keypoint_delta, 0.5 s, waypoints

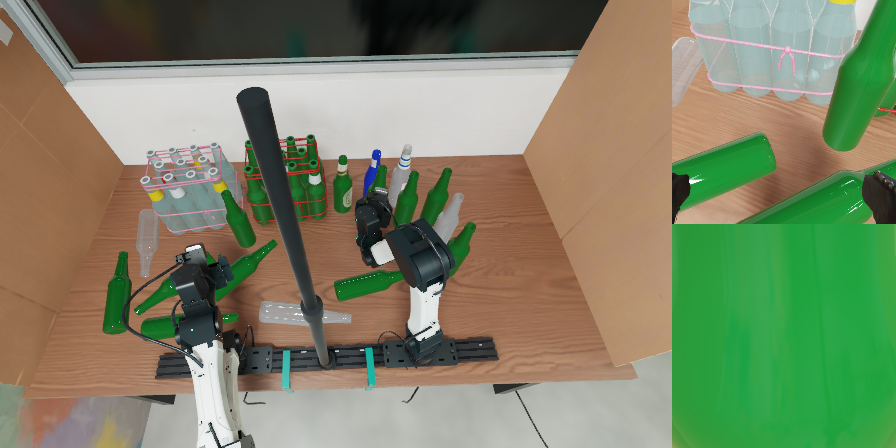R 122 864 657, 26 16 95, 96 3 -26, 66. L -359 796 400, -31 43 85, 94 1 34, 90. Camera 1008, -1 84 55, 100 1 0

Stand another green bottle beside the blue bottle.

R504541492540515486461510507 L500500500504500502496500498
